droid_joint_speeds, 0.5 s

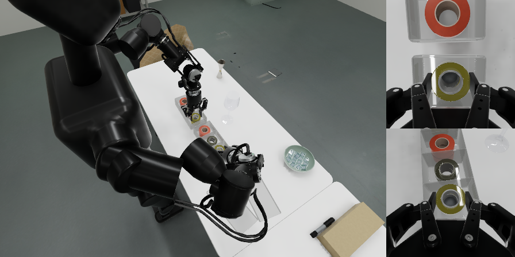R joints 66 -38 -19 67 60 9 -37, 368 -152 52, 9 66 -74, 99 -14 0, 54. L joints -91 3 38 -65 -76 24 32, 365 77 48, -1 -17 -98, -100 3 0, 55. Camera 49 -468 846, 28 50 -82, 88 -48 0

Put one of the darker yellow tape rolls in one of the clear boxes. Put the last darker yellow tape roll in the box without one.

[0.18, -0.03, -0.17, 0.07, 0.12, 0.03, -0.01, 0.20, -0.10, 0.04, -0.01, -0.03, 0.00, 0.01, 0.08, 0.20]
